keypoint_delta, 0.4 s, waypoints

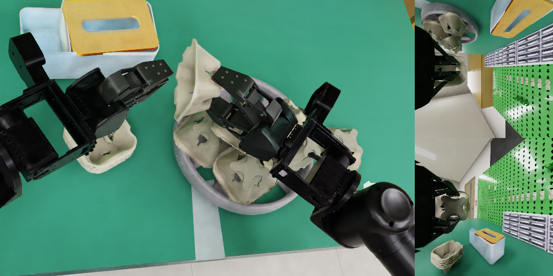R 228 623 401, -83 1 55, 3 100 3, 58. L 146 627 408, 77 1 64, 3 -100 -1, 15. Camera 887, 30 85 43, 94 -33 0

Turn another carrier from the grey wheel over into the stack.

R499503500505507505501486502 L502501498499500502501491502
